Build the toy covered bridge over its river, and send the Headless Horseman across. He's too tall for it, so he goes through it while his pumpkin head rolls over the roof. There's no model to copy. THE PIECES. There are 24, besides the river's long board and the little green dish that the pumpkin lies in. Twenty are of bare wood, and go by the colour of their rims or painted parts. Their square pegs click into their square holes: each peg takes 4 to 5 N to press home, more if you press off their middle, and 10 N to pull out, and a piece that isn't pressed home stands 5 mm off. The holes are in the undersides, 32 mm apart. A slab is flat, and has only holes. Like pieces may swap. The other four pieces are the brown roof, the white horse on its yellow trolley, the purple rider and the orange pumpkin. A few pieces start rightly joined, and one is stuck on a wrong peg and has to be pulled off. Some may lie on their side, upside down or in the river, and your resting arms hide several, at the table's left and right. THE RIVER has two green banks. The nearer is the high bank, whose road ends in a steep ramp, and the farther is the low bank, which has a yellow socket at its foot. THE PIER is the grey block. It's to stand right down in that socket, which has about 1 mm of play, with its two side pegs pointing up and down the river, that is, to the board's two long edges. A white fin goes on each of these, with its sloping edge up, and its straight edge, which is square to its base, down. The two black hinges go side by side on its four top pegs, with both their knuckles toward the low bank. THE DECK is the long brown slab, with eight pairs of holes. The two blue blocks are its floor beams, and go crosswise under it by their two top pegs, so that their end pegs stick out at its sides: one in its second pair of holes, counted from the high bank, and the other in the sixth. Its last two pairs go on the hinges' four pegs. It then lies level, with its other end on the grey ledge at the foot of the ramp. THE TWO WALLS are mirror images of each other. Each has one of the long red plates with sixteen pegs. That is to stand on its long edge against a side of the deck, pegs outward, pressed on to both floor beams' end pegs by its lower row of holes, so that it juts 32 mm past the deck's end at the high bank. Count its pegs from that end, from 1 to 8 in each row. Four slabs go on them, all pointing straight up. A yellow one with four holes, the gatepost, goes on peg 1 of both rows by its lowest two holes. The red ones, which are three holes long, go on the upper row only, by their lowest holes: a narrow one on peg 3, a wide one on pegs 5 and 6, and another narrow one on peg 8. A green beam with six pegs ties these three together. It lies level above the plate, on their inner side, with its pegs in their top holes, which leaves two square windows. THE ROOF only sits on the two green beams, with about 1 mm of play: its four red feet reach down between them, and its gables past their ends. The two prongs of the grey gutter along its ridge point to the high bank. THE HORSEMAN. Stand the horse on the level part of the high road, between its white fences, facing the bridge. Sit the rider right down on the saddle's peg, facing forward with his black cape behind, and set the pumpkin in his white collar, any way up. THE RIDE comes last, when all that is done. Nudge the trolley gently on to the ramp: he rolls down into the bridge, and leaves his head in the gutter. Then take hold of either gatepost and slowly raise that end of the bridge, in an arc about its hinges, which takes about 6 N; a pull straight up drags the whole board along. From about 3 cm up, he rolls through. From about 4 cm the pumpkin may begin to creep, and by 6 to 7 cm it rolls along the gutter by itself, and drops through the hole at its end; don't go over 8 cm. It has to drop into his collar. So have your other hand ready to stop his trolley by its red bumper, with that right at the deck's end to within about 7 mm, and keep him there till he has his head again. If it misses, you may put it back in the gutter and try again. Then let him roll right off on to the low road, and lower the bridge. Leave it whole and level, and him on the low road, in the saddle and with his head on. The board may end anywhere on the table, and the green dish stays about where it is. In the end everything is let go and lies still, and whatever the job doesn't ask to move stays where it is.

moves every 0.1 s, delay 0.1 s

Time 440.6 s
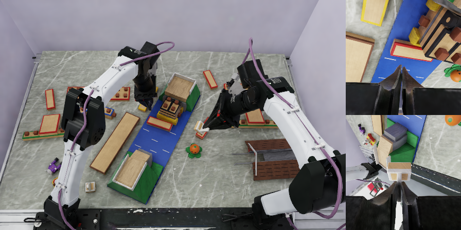C559 R533694354434573515571568484005 L488728389517598510599483498000

R502487525534483509495 L504497503502503498500
R503490524534483508495 L503497502
R502490525535484507495 L502498502
R502490526537484507495
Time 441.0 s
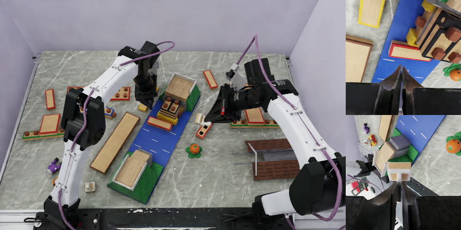C559 R534693359427564522567573510005 L489727390519598511598481495000

R502492526537485506495
R503492526538485505495
R503494527539486505495
R503496527540486504495
